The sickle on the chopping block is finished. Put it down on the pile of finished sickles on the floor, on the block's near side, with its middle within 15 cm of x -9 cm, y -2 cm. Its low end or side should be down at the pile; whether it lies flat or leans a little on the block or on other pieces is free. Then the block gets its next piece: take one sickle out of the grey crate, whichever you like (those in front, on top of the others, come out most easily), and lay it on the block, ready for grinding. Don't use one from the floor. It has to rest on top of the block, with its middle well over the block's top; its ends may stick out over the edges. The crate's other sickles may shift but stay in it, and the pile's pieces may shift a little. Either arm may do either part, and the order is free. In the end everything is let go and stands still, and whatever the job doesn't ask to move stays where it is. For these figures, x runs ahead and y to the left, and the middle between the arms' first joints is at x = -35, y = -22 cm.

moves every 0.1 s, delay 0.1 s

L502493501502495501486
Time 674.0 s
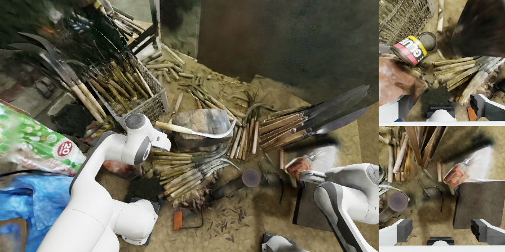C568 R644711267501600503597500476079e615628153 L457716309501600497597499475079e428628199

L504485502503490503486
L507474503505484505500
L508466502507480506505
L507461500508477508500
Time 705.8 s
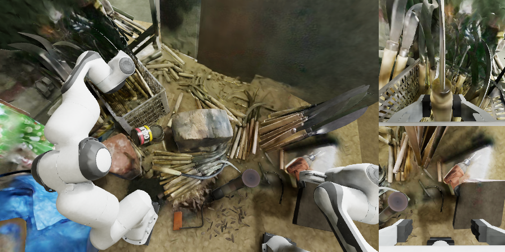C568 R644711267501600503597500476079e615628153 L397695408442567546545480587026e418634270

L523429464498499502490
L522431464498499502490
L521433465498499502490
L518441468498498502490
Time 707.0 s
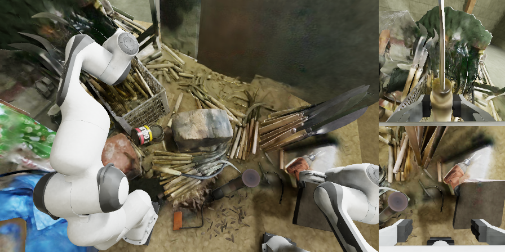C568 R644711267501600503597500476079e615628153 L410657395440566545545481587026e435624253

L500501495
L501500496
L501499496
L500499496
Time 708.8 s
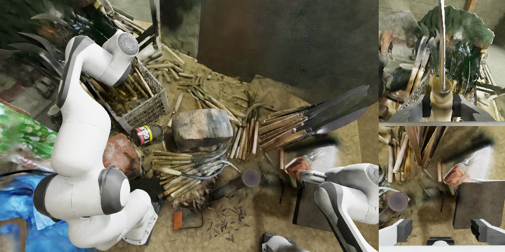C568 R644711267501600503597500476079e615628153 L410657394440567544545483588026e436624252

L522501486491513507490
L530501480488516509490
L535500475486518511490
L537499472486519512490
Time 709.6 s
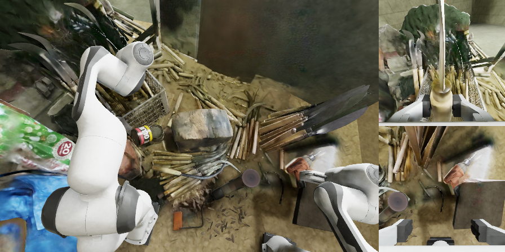C568 R644711267501600503597500476079e615628153 L427658384443569546571513569026e446622242

L531501473485519512490
L531501473485519512490
L531502472485519512490
L531502472485519512490
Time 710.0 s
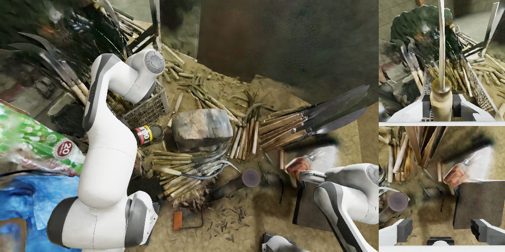C568 R644711267501600503597500476079e615628153 L437659378445569547581531549026e451623235

L531503472485518512490
L530504472485518512490
L530505472485518512490
L530506473485519512490
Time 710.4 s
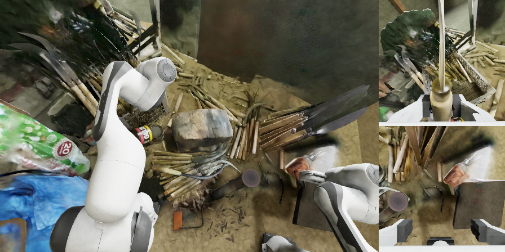C568 R644711267501600503597500476079e615628153 L447661371446570547584547527026e453623229

L529507473485519512490
L529508474485519512490
L529509474484519512490
L529510474484519511490
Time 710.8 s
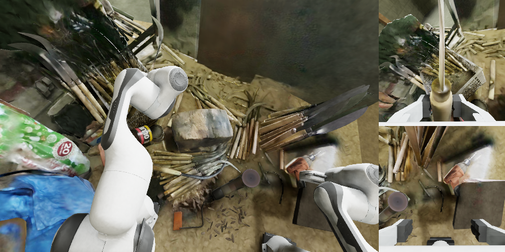C568 R644711267501600503597500476079e615628153 L457664364447571547581559501026e455624224

L529511474485519511490
L528511475485519511490
L528512475485519512490
L528513475485519512490
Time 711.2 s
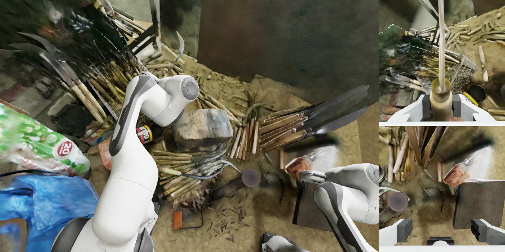C568 R644711267501600503597500476079e615628153 L466668358449573546571566476026e454624220

L528514475485519512490
L529515475485519511490
L529516475485519512490
L529516476485519512490
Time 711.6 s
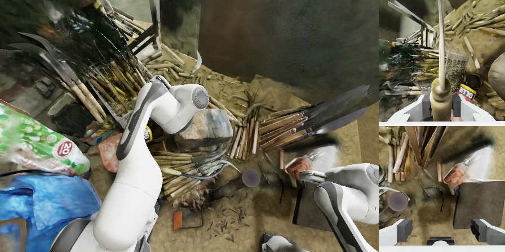C568 R644711267501600503597500476079e615628153 L475673351450574545557567452026e453624218

L530517476485519512490
L530518477484519512490
L531518478484519512490
L531519479484519511490
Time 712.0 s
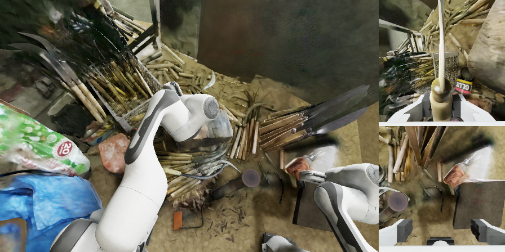C568 R644711267501600503597500476079e615628153 L483678344449574543537564433026e453624217

L533520480484520511490
L533521481483520511490
L534524482483520511490
L535526483482519511490
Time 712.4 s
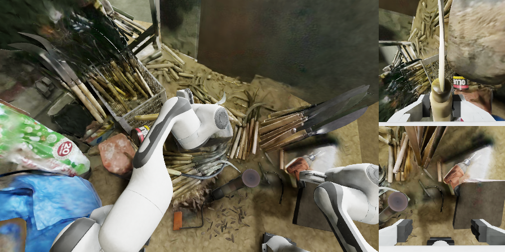C568 R644711267501600503597500476079e615628153 L491684337449575543515556419026e452624217

L531534486485516509490
L526538490488513507490
L521539494491510506490
L516533498493508505490
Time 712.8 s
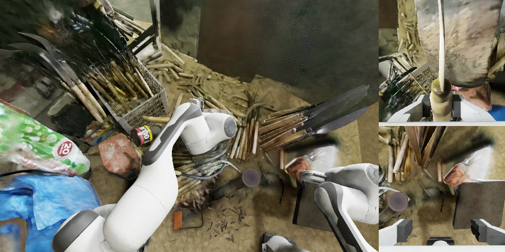C568 R644711267501600503597500476079e615628153 L499693332449576540498545411026e452624220

L513528502496506503490
L511523505498504502490
L510519506500503501490
L509517505
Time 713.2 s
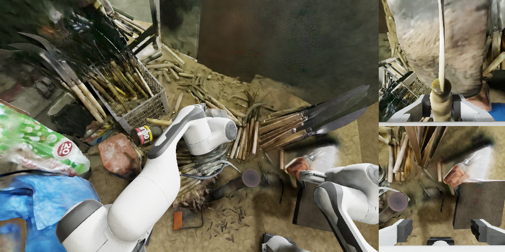C568 R644711267501600503597500476079e615628153 L500701330448577537492539408026e452623225

L509515505
L509513505
L509513505
L509512505
